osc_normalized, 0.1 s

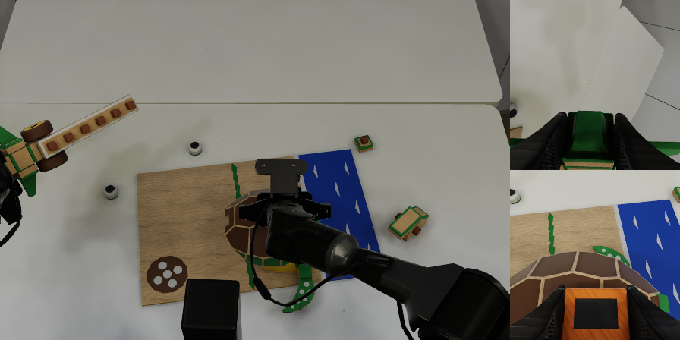R 331 -47 186, 70 5 -72, 7 -100 0, 36. L 330 415 246, 77 22 -61, 51 38 77, 31. Camera -239 -34 1082, 58 3 -82, 6 -100 0

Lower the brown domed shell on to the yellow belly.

[-0.001, 0.003, -0.015, 0.000, 0.000, 0.000, 1.00, 0.000, 0.004, 0.000, 0.000, 0.000, 0.000, 1.00]
